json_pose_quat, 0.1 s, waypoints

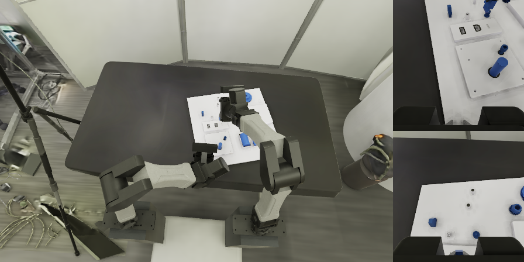R 443 -103 78, 66 30 -69, 24 -95 -18, 9. L 229 -31 19, 74 -3 -68, -4 -100 1, 15. Camera -95 -15 934, 47 2 -88, 5 -100 0
{"right": {"position": [0.443, -0.103, 0.078], "rotation": [0.133, -0.916, -0.079, -0.371], "gripper": 0.009}, "left": {"position": [0.229, -0.031, 0.019], "rotation": [0.011, 0.915, -0.016, 0.403], "gripper": 0.015}}

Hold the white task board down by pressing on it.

{"right": {"position": [0.434, -0.092, 0.077], "rotation": [0.129, -0.913, -0.071, -0.380], "gripper": 0.000}, "left": {"position": [0.225, -0.025, 0.006], "rotation": [0.003, 0.923, -0.019, 0.384]}}
